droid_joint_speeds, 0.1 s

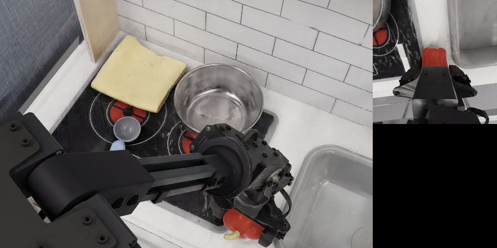R joints -21 12 36 4 42 -18, 254 -97 28, 1 -1 -100, -12 -99 1, 55. Camera 28 -139 616, 46 24 -86, 47 -88 0

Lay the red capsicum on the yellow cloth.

[0.00, 0.00, 0.00, 0.00, 0.00, 0.00, 0.35]
